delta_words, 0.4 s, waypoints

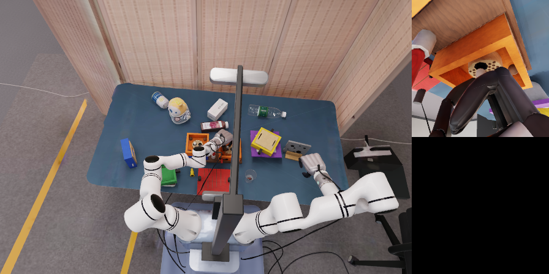R 465 1114 455, -24 97 4, -17 -8 98, 23, tips -16 93 120, -32 113 146, -32 73 91, -46 74 76, -62 80 65. L 131 1233 631, 41 87 -28, 56 0 83, 12, tips 14 93 111, 41 108 144, 35 74 84, 48 75 70, 64 78 60. Camera 1301, 1 87 49, 100 -1 0

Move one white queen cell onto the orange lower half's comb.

R right 0 tipaway 0 open 6t500500499i500499500m500500500 L down 9 tipaway 2 tipright 3 close 12t500500500l500500500
